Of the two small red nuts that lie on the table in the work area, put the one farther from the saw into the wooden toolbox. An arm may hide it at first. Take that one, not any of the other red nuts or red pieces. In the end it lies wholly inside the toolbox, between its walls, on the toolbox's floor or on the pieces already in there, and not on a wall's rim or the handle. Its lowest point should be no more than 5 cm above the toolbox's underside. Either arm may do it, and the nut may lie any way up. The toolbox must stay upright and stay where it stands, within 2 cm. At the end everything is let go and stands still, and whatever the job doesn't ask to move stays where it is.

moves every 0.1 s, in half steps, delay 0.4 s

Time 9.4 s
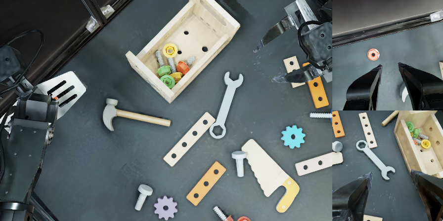C587 R546655280433566466446488583060 L441666266479590538585497553037

L483518483503508506500
L485520484501508504500
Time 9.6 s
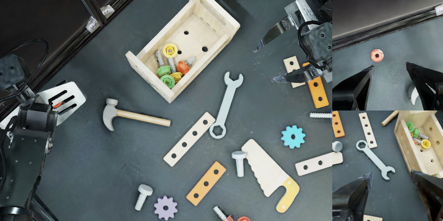C587 R546655280433566466446488583060 L439670264479589540588499547058

L486518486501506504500
L486516486500506503500
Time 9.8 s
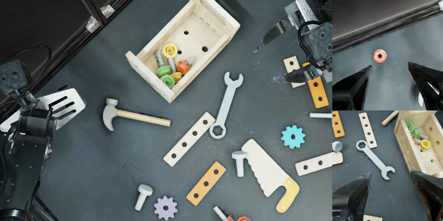C587 R546655280433566466446488583060 L438671264480589541590500545058

L486516486500504503500
L486518486500504503500
